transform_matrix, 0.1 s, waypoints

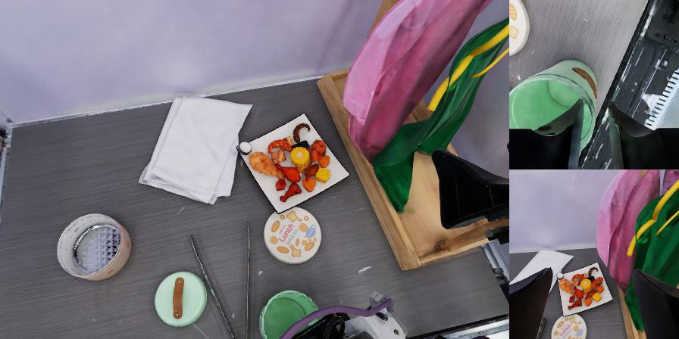R 251 -268 471, 100 -1 3, -1 -100 -9, 88. L 96 -104 168, 19 -54 -82, -94 -34 0, 23. Camera 147 2 769, 42 -10 -90, -22 -98 0
right matrix: -0.029 -0.012 0.999 0.251 -0.090 -0.996 -0.014 -0.268 0.995 -0.091 0.028 0.471; gripper: 0.088
left matrix: 0.278 -0.941 0.195 0.096 -0.773 -0.339 -0.536 -0.104 0.570 -0.002 -0.821 0.168; gripper: 0.023

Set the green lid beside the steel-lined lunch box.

right matrix: -0.030 -0.012 0.999 0.251 -0.091 -0.996 -0.014 -0.268 0.995 -0.091 0.029 0.471
left matrix: 0.285 -0.938 0.196 0.104 -0.774 -0.346 -0.531 -0.082 0.566 0.000 -0.825 0.226; gripper: 0.058
